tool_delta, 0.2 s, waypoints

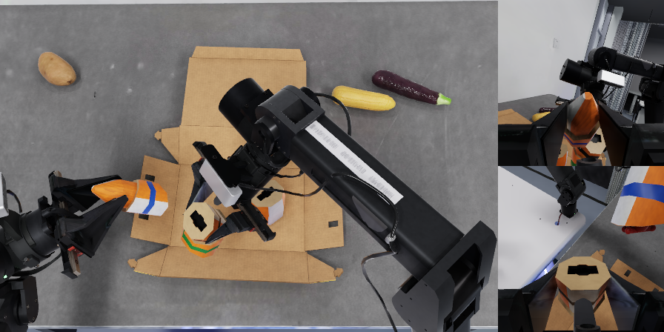R -76 640 236, -63 65 -42, -57 -4 82, 50. L -173 545 244, 87 -20 44, 39 -25 -89, 34. Camera 848, -1 89 46, 100 1 0

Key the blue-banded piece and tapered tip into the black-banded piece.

R500500500500500500458 L494517502494499492466
